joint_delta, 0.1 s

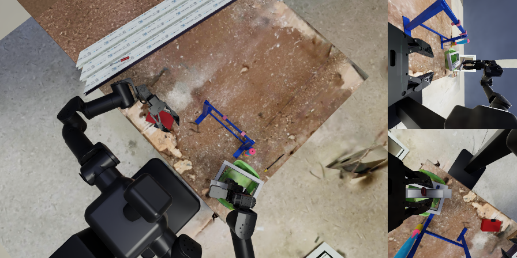R joints -32 -71 29 -140 3 25 89, 326 -206 205, 0 24 -97, 84 53 13, 35. L joints 4 65 1 -115 41 11 -73, 345 176 222, -4 -91 -41, -100 4 0, 50. Camera 247 -63 1492, 13 13 -98, 72 -69 0

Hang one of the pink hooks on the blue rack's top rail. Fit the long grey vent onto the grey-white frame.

R522465492497489580499465 L500500500500500501500501
